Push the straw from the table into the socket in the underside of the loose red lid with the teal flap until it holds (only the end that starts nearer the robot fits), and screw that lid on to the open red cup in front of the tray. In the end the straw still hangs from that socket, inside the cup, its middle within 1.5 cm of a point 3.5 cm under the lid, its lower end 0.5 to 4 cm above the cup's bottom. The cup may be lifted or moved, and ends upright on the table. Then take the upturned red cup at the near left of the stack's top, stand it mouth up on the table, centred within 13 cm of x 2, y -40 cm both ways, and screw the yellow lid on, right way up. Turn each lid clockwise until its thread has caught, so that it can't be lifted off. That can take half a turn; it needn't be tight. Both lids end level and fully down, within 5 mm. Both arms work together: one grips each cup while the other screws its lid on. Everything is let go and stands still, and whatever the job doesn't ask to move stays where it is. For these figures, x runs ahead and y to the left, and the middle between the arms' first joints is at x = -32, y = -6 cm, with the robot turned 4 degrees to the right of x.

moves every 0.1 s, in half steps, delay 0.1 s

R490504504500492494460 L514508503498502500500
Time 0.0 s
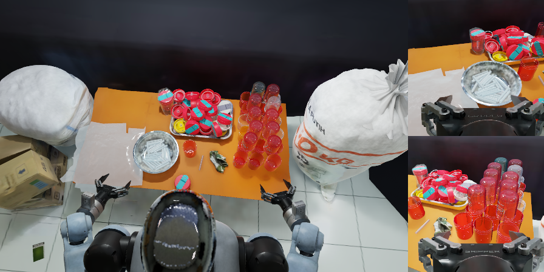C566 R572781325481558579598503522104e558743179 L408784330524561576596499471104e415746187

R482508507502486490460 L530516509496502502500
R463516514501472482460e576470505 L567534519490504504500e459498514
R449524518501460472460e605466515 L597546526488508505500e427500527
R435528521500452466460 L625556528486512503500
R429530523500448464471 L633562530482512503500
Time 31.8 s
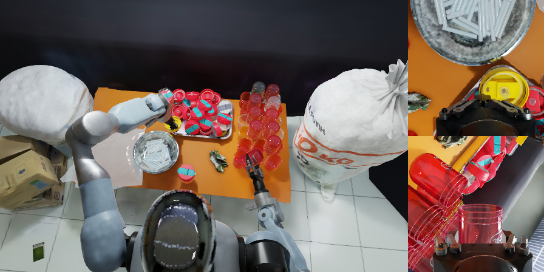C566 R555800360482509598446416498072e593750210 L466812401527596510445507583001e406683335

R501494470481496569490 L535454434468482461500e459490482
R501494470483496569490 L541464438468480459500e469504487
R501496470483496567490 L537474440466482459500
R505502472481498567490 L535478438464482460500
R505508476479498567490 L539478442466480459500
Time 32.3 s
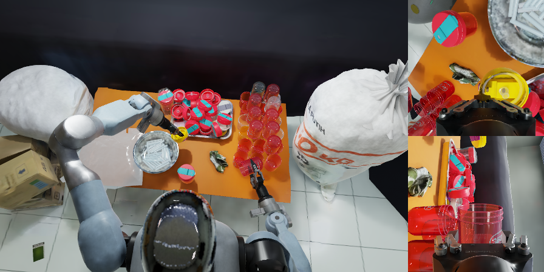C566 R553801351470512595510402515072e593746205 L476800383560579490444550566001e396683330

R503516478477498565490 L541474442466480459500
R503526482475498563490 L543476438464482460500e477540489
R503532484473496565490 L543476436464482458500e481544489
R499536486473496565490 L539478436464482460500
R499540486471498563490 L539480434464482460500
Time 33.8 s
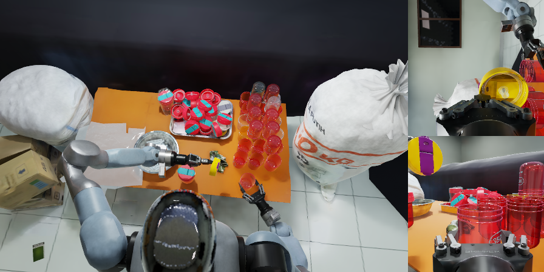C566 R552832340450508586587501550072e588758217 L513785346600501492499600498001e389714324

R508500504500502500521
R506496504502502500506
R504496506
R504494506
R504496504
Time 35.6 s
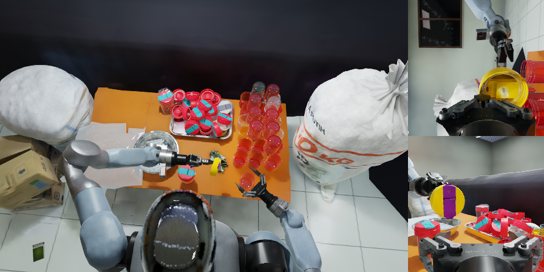C566 R538802339422504562562502578103e596750216 L514784346600501492499600498001e389714324

R412448504504440504500
R415464514504460504500
R421482522502480502500
R423496518500490500500
R429496521
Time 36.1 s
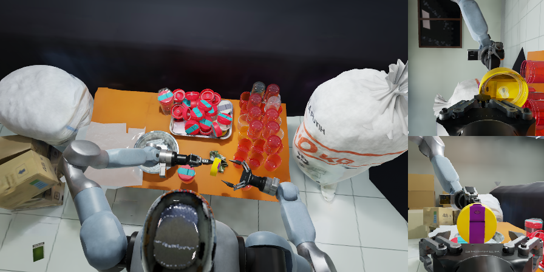C566 R520794342407502536536501593103e596757233 L514784346600501492499600498001e389714324

R451496514e472524507
R468498505e478518503
R488498503500500502460
R496498502500500502460
R498500500500500500460
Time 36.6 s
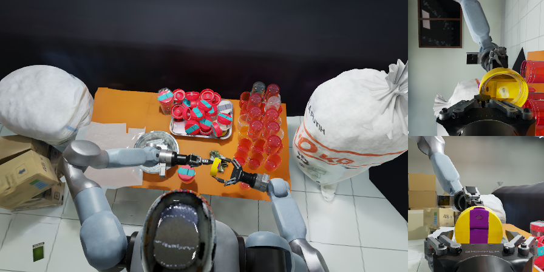C566 R511794345406501534534501594082e592761235 L514784346600501492499600498001e389714324

R498500500500502500460
R498500500500500500460
R500500500500500500460
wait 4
L500500498500500500524
L502500498500500500524
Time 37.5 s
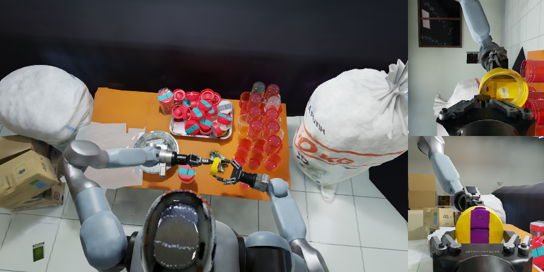C566 R511794345406501535535501594082e592761235 L513784346600501492499600498004e389714324

L500500500500500500518
L500502502500500502505
hold
hold
hold
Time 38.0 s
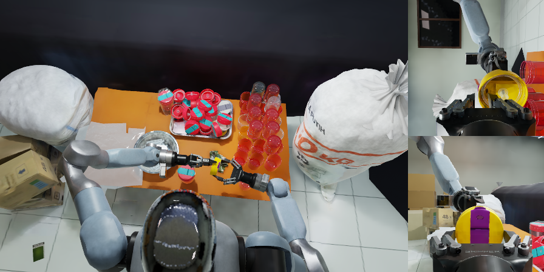C566 R511794345406501535535501594082e594760235 L514785345600502491498600498024e388714323

R516500493 L492500504
R532500489 L486500507
R548504492505490472490 L469500513
R552508496510480446490 L455502518
R548492508515476435490 L461512516486492503540
R534490506517472435490 L472522507470488503540
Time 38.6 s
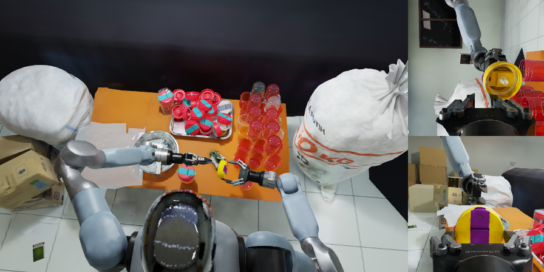C566 R520797342407525526524490597082e602752237 L508784348600501492498600496029e387713322

R530492505517470435490 L497528486460488504540
R528494503515470433490 L515532477456486504540
R528494503515472433490e527462559 L525528471456488504531
R528492505515472435490e519468563 L525530471456488504518
R526494505515468437490 L525526473456486504505
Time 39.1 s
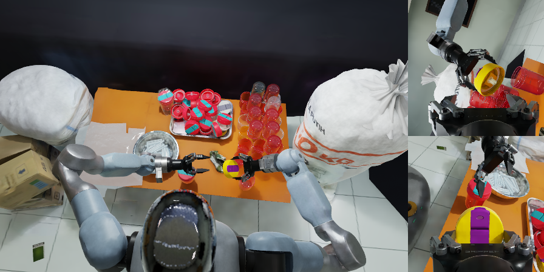C566 R530798343434575511487475596081e613739251 L509791346600505505498592460092e385715320

R528494505515466435490 L527528469454486504500
R526496505517462439490 L527526469454488504500e498518490
R522496503518456445490e500470578 L527526469456488504500e498522490
R524502501516450449490e501464572 L525524473456486502500
R530504501514444451490 L525526473456486502500
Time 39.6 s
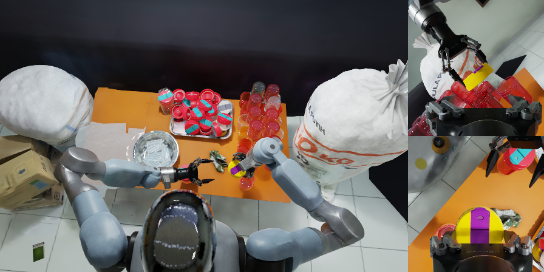C566 R539799343482598509442482580082e614734269 L515799341598513515503568426095e385719319

R524506497512438461490 L527526471456488504500
R524508497509434468490 L527526471456488504500
R526512495505432474490e513456521 L527526471456486504500e497528486
R524512495503430480490 L527528471456486504500e495532480
R522514493497428488490 L529526475456486502500
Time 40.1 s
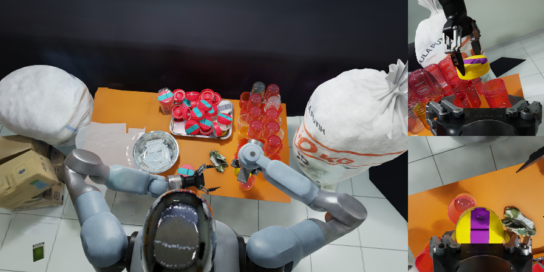C566 R546802341506599515405501531082e615724279 L521807335595525521512533406095e387723319

R516516491494428492490 L533530478458486502500
R520516493492430494490e520436507 L543542482464488502500
R518516491488430499490e515316563 L549554486468490501500
R526514495490430496490 L550560500482496503500e544556494
R536514494488418495490e447232615 L549564512494498502500e546560490
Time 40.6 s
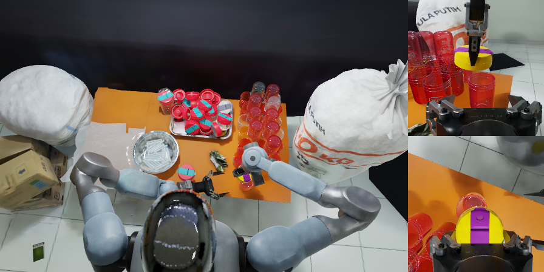C566 R546806339500599512404504471082e618707283 L531817330592534522523501403095e394732319

R555516487484404493490e427252605 L539556518
R581514482481398487490e426296581 L533548513
R593508482483414485490e433344557 L521532511
R581504482485432487490e440386543 L512520507
R556500491492466490490e463438524 L504510506
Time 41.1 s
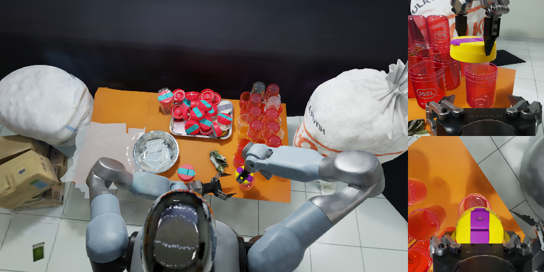C566 R551810336497600501444499417082e608674300 L540828333591535522523500403095e403741318

R522498503498494494490 L502504504
R502498504
R500498504
R500498504
R500498504
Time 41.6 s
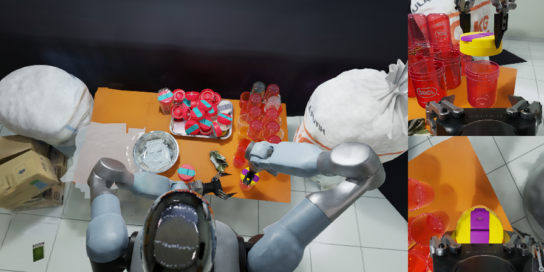C566 R554810336499600500446499416082e604667303 L540829333591535522524500403095e405742318

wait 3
L510504502
L522508505
L542516508
L555524512
L561526513
L559528515e547540482
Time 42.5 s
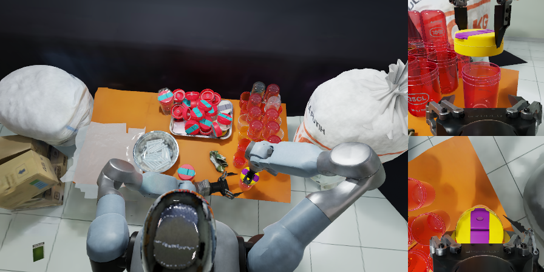C566 R554810336499600500446500416082e604667303 L550832334591534522523499403095e412746318

L543522514e533536478
L529516511
L512510507500500500460
L504504504500500500460
L498504504500500502460
